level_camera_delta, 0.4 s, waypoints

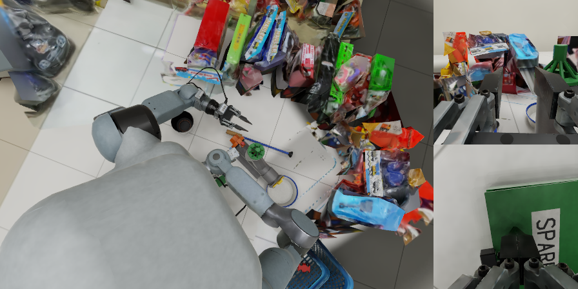R 9 1136 78, 0 100 0, 51 0 -86, 0. L 129 905 225, 85 -12 -51, -51 0 -86, 33. Camera 1191, 0 99 16, 100 0 0

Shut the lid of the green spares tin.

R495513502500500500500 L500500500499500499501
